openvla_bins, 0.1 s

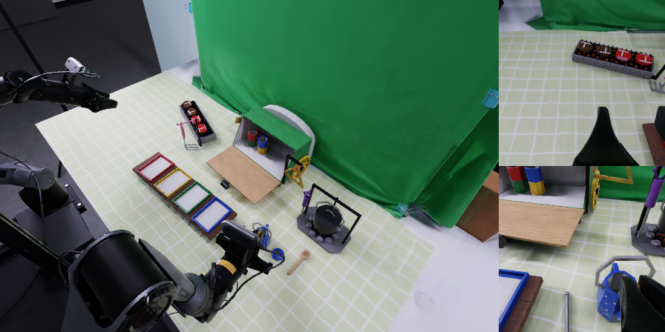R 21 178 668, 49 -33 81, 84 40 -35, 8. L -432 -203 811, 58 -5 82, 70 54 -47, 45. Camera 698, 0 -66 -75

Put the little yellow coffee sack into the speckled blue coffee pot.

129 127 130 123 125 130 0 128 128 128 128 128 128 113
